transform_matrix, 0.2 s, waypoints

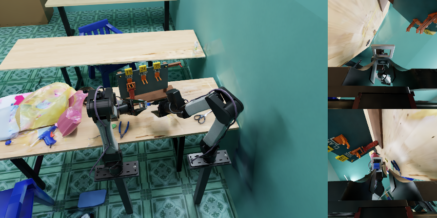R 300 17 119, 70 49 -52, -56 -6 -82, 40. L 322 69 124, 45 -86 -24, 53 4 84, 38. Camera -539 74 974, 69 -10 -72, -14 -99 0
right matrix: 0.438 -0.563 0.701 0.300 -0.869 -0.065 0.491 0.017 -0.231 -0.824 -0.517 0.119; gripper: 0.040
left matrix: 0.717 0.535 0.447 0.322 0.505 0.043 -0.862 0.069 -0.480 0.844 -0.239 0.124; gripper: 0.038

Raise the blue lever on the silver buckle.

right matrix: 0.441 -0.528 0.726 0.317 -0.865 -0.032 0.501 0.028 -0.241 -0.849 -0.471 0.131
left matrix: 0.718 0.536 0.444 0.322 0.501 0.043 -0.864 0.069 -0.482 0.843 -0.238 0.125; gripper: 0.024
